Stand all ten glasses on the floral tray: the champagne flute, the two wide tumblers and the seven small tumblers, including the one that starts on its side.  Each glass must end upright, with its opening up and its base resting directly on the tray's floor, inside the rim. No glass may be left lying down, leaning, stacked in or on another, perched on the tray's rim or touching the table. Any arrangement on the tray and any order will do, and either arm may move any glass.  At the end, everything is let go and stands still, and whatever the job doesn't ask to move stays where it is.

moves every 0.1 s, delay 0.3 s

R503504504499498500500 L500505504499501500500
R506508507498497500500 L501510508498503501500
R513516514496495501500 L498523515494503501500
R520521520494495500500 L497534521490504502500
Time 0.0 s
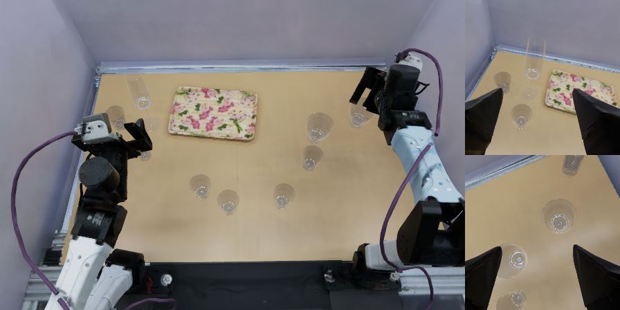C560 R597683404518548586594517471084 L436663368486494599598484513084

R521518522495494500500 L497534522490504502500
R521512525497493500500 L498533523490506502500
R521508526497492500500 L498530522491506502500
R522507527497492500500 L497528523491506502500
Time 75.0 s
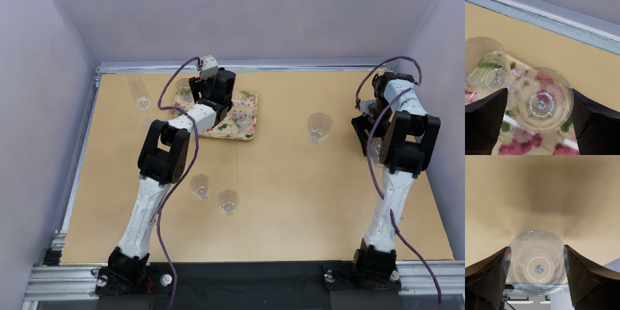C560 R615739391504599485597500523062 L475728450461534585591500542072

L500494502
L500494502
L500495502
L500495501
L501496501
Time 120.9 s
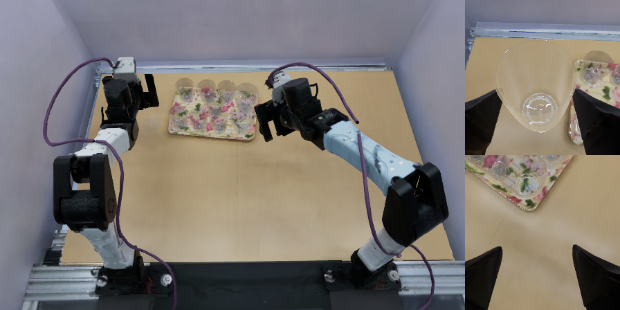C560 R529699392462565566586500550083 L429699424494526596600499506083

L501502499499500501493
L500503498499500500493
L501498497497501500490
L501493496496501500490
L503473496496502500490
L503453496497503501490
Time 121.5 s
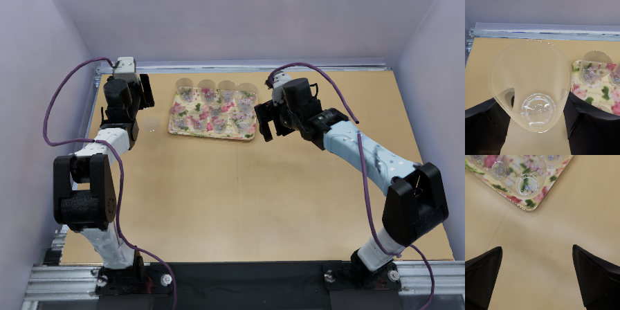C560 R529699392462565566586500550083 L429698425495526596600499506056

L512432498500505501490
L519418498502507501490
L531414500504508501490
L540420501503510501490
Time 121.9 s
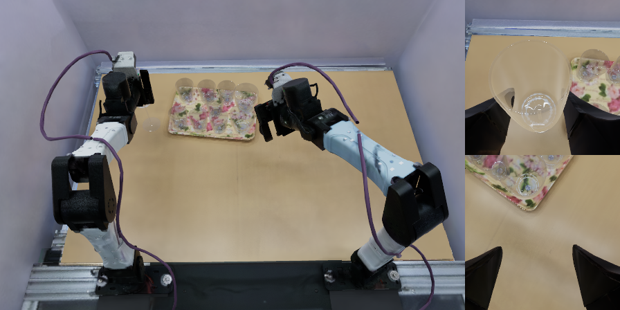C560 R529699392462565566586500550083 L429697425496531595600499504056

L549445501501510501490
L552469502499510502490
L549492505496509502490
L547508509495507502490
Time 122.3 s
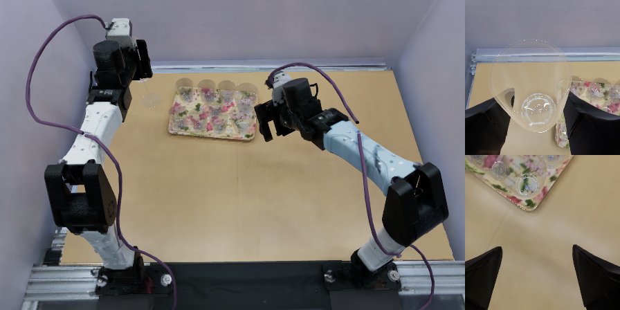C560 R529699392462565566586500550083 L434672429501526597600498500056

L546509511497506502490
L543502510500505502490
L532493507502503501490
L524496505503502501490
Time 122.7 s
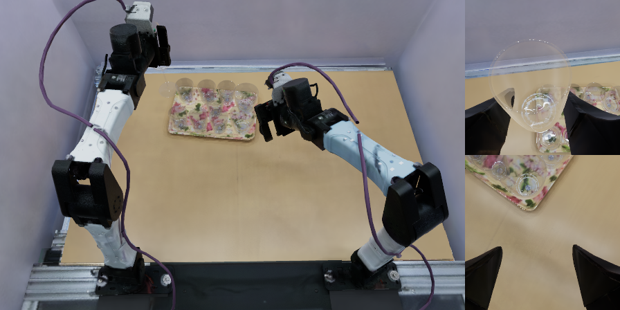C560 R529699392462565566586500550083 L451664433513525596599498487056

L517501503
L516506503502501501490
L514508505
L515508504
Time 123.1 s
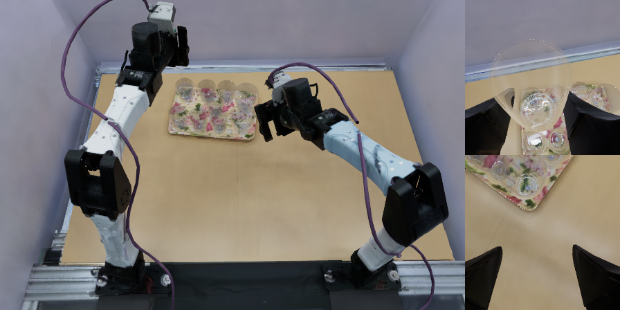C560 R529699392462565566586500550083 L462666435519527595598498481056

L513504502
L509504501503500501490
L506505500
L504508499502500501490
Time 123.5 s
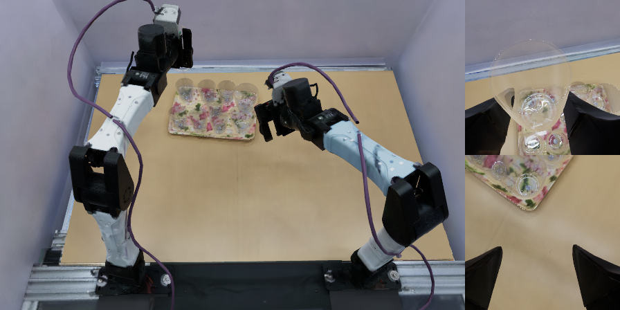C560 R529699392462565566586500550083 L465669437520527594598498480056

L504509499
L504509499501500501490
L503504499
L504502499
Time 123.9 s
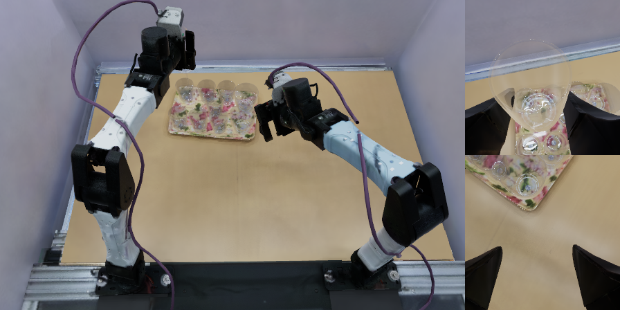C560 R529699392462565566586500550083 L466671437520527594598498479056

L504501499
L504501499
L503501499
L503502499
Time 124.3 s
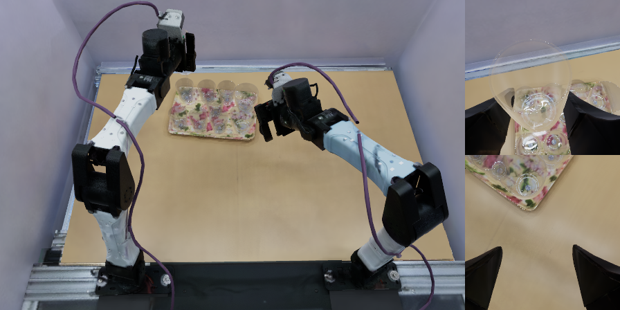C560 R529699392462565566586500550083 L466673437520528594598498479056

L503501499
L503498499
L501495499
L499495500
L498496499
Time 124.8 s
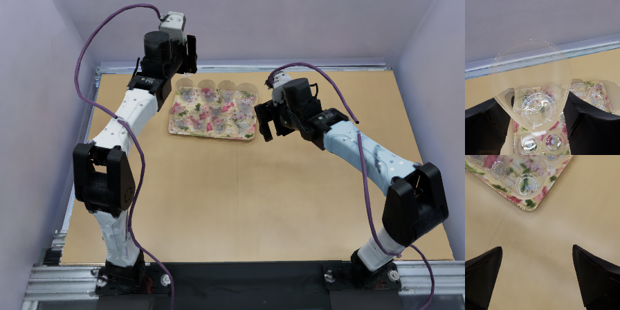C560 R529699392462565566586500550083 L467674437521528594598498479056

L498496499
L498497499
L499497499
L499497499
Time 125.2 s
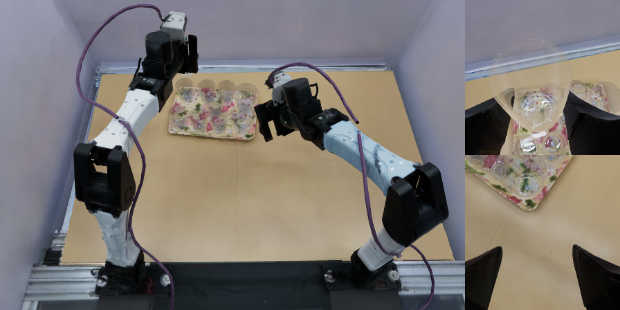C560 R529699392462565566586500550083 L468674437520527594598499479056

L500499499501501500490
L499502500502500500490
L500504501503500499490
L500504502504500499490
L500513502504500499490
L500523502504500499490
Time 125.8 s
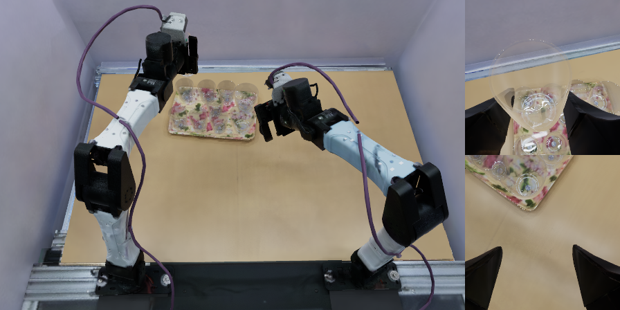C560 R529699392462565566586500550083 L468675437520527594598500479056

L501524501
L499528502502500499490
L497528504502499499490
L497524505
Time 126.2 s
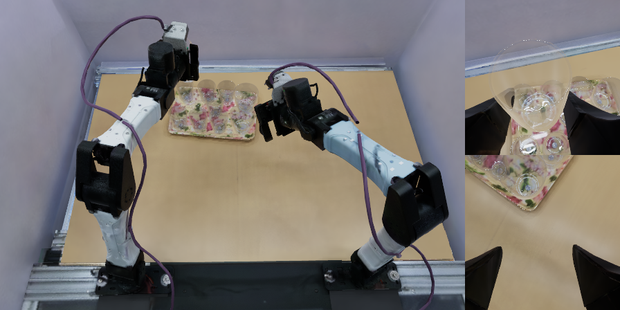C560 R529699392462565566586500550083 L468681437520526594598500479056

L498526505
L498527505
L498524505
L498522504
